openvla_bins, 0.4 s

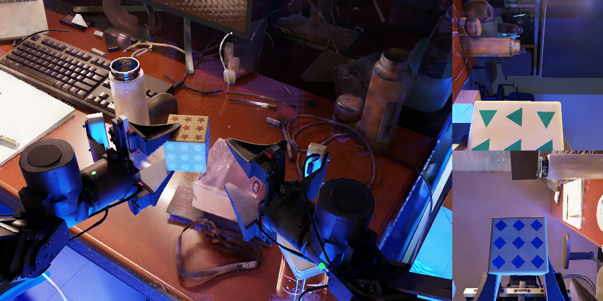R 8 23 682, -65 -52 55, -1 73 68, 82. L -73 -9 718, 75 -45 49, 0 -74 -67, 56. Camera 719, 0 -74 -68

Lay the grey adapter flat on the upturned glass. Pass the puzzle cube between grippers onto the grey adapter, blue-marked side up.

103 113 151 127 126 128 239 128 128 129 128 128 128 124
